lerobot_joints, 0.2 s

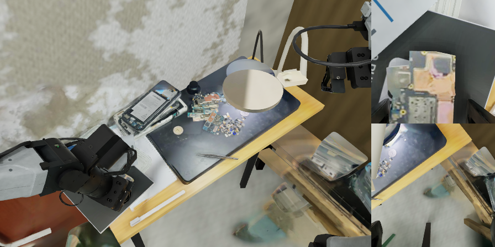R joints -13 76 98 -84 -5 -11, 273 -359 304, 48 -2 -88, -2 -100 1, 98. L joints -46 78 42 -37 -6 -16, 198 126 45, 27 -14 -95, -49 -87 -1, 67. Camera -92 -32 658, 62 -2 -78, -4 -100 0
{"right_j1.pos": -12.9, "right_j2.pos": 76.4, "right_j3.pos": 98.2, "right_j4.pos": -83.7, "right_j5.pos": -5.1, "right_j6.pos": -10.8, "right_grip.pos": 100, "left_j1.pos": -46.4, "left_j2.pos": 78.5, "left_j3.pos": 42.3, "left_j4.pos": -37.2, "left_j5.pos": -5.5, "left_j6.pos": -16.0, "left_grip.pos": 69}

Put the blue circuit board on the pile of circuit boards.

{"right_j1.pos": -12.9, "right_j2.pos": 76.4, "right_j3.pos": 98.2, "right_j4.pos": -83.7, "right_j5.pos": -5.1, "right_j6.pos": -10.8, "right_grip.pos": 100, "left_j1.pos": -46.4, "left_j2.pos": 77.9, "left_j3.pos": 45.5, "left_j4.pos": -40.6, "left_j5.pos": -5.5, "left_j6.pos": -16.1, "left_grip.pos": 69}
